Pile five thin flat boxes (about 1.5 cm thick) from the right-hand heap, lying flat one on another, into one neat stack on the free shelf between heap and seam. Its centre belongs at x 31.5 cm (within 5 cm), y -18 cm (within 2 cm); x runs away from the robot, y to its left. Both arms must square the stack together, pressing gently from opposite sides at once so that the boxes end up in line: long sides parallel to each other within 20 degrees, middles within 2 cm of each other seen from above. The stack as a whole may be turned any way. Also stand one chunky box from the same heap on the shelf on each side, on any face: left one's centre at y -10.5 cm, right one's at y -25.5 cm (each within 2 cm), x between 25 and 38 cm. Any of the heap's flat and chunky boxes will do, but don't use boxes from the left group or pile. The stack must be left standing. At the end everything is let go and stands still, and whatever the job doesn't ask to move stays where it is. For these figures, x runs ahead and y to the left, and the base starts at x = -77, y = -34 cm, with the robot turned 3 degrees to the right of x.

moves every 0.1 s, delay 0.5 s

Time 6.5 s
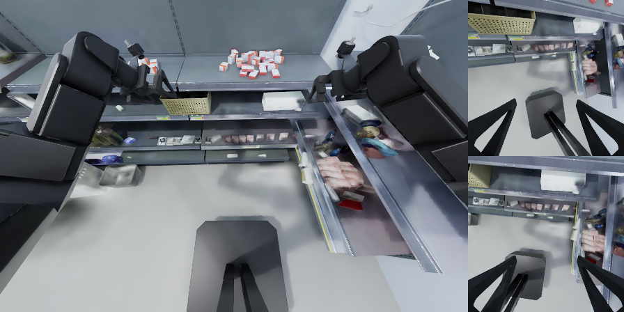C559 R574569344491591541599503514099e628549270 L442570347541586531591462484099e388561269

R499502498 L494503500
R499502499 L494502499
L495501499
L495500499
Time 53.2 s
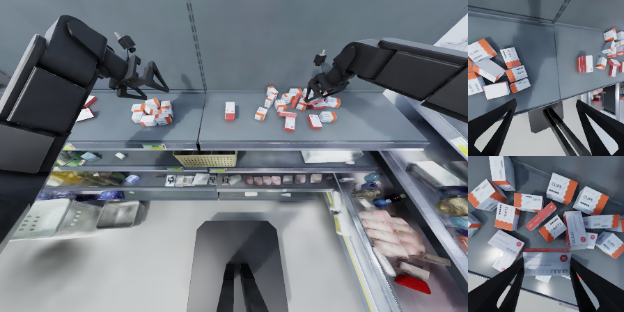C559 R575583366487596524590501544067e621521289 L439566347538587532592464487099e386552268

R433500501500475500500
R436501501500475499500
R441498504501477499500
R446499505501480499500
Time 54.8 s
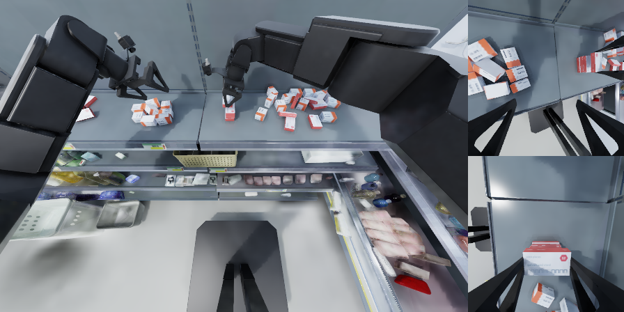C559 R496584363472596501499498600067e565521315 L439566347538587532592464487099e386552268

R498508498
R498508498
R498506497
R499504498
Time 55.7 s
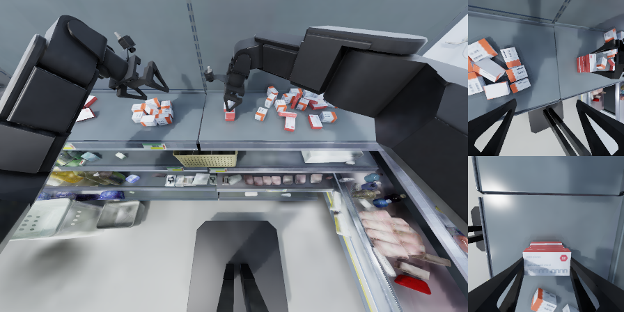C559 R496588362473596500499500600067e564523314 L439566347538587532592464487099e386552268

R500500500500500500519
R500500501500501500513
hold
hold
hold
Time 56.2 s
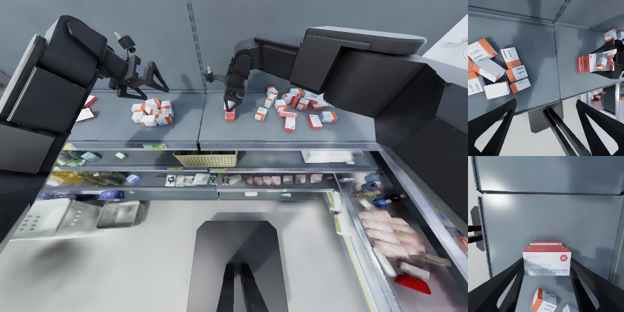C559 R496588362473596500498500600073e564523314 L439566347538587532592464487099e386552268

hold
R501488499
R503475499
R522471499
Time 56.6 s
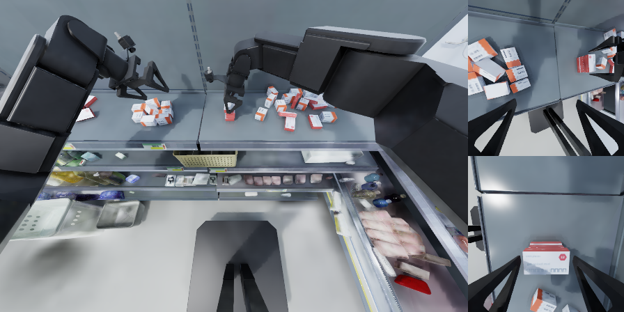C559 R496588362473596500499500600085e564523314 L439566347538587532592464487099e386552268

R544470500
R567482501
R572492497501502500500
R569496493
R565497491501500501500
R566498492e551503476
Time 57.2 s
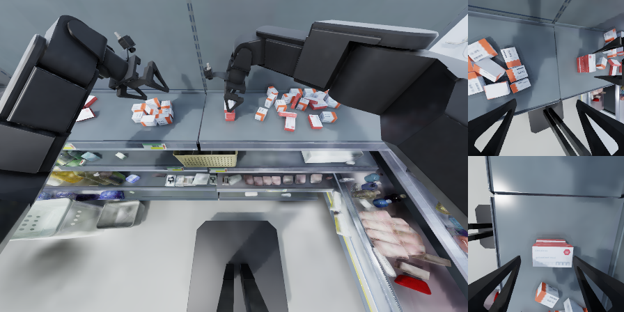C559 R502582360474596498497501600085e571521313 L439566347538587532592464487099e386552268

R568499492501502500500e549505474
R567501492
R567500492
R563498494501503501500
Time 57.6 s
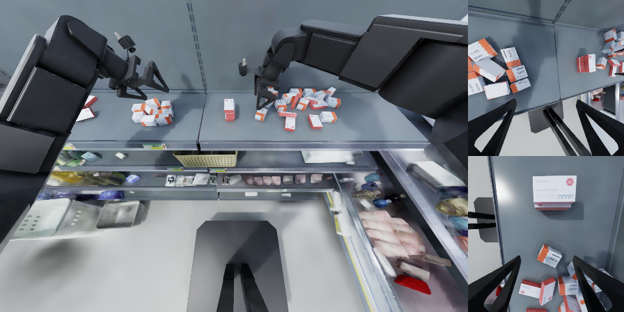C559 R530581359474597499500501600085e593519307 L439566347538587532592464487099e386552268

R561499495500504501500
R556502496500503500500
R552503499501504500500
R541506499500504501500
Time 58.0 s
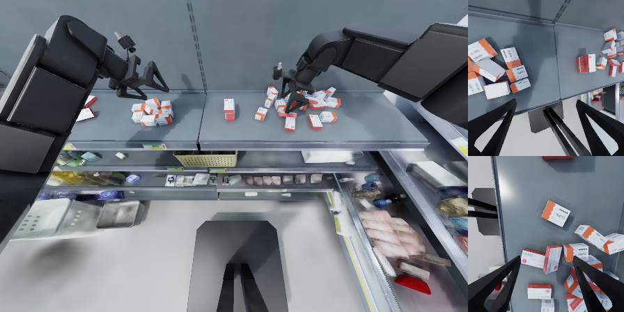C559 R556582355475597499499500600085e610520299 L439566347538587532592464487099e386552268

R535510499500504500500
R521514500500503500500
R511515500
R505508500
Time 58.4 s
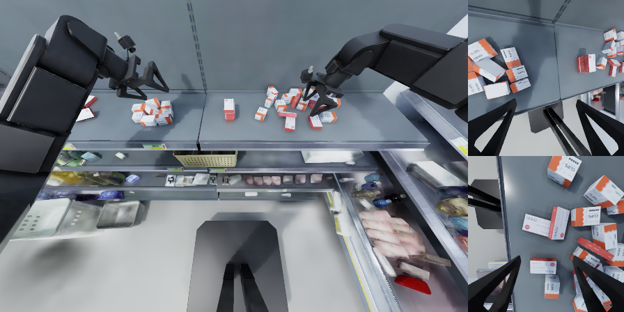C559 R577584353474597500500500600085e619521292 L439566347538587532592464487099e386552268

R502500501
R501495502
R501495502
R501495502
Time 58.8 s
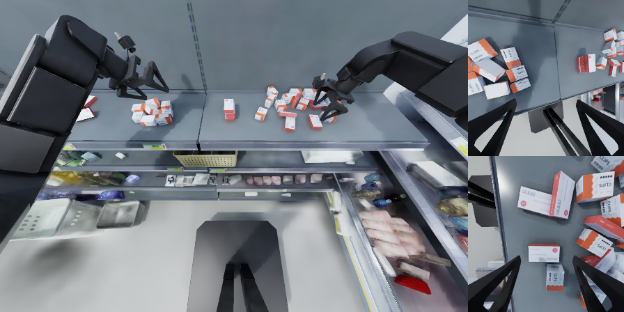C559 R586590352475597500502500600085e621525289 L439566347538587532592464487099e386552268

R501495502
R501496502
R501497501
R501498501
hold
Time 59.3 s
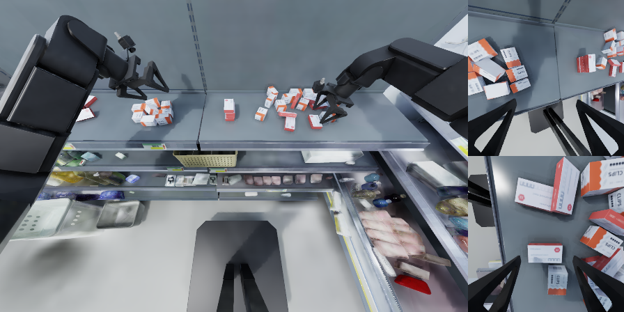C559 R586591352475597500503501600085e621526289 L439566347538587532592464487099e386552268

hold
R502505498
R504512496
R504518495
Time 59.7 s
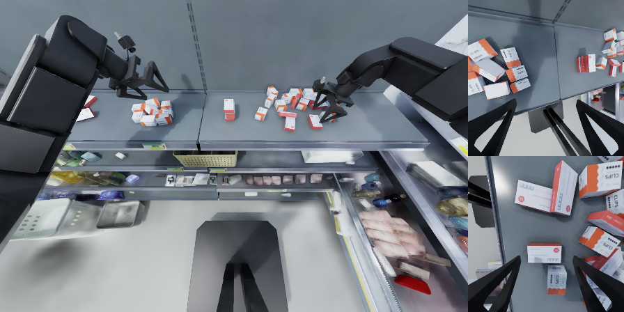C559 R586591352474597500503501600085e622527288 L439566347538587532592464487099e386552268

R502522493
R500517496
R500513498e500499500
R498511499e499496502
R501511497
R500504500
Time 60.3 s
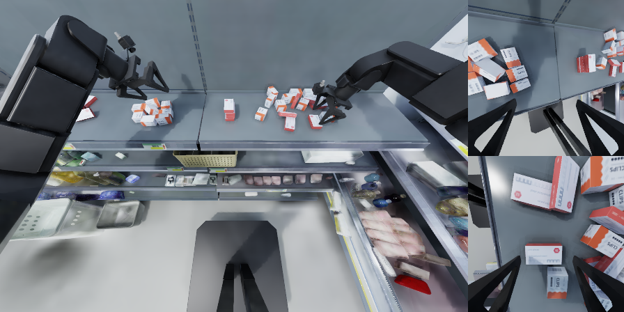C559 R587595352474597501503500600085e622529288 L439566347538587532592464487099e386552268

R498502500
R498501500
R498501500
R498502500
